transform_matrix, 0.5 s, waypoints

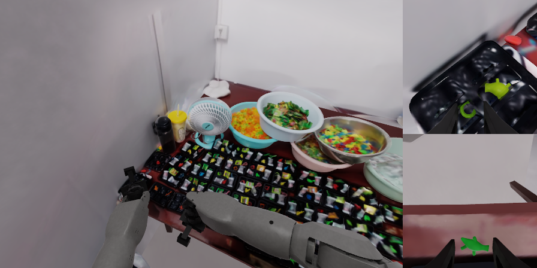R 484 78 13, -1 -1 -100, 43 90 -1, 38. L 643 366 48, 61 36 -71, 44 -89 -8, 25. Base. Camera 157 58 873, 72 0 -70, 0 -100 1
right matrix: -0.901 0.434 -0.005 0.484 0.434 0.901 -0.005 0.078 0.003 -0.007 -1.000 0.013; gripper: 0.038
left matrix: 0.660 0.442 0.607 0.643 0.267 -0.894 0.360 0.366 0.702 -0.075 -0.708 0.048; gripper: 0.025
base: 0.000 0.000 0.000

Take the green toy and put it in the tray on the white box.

right matrix: -0.903 0.429 -0.007 0.484 0.429 0.903 -0.014 0.077 0.000 -0.016 -1.000 0.012; gripper: 0.021
left matrix: 0.647 0.427 0.632 0.650 0.258 -0.902 0.345 0.360 0.717 -0.060 -0.694 0.079; gripper: 0.023
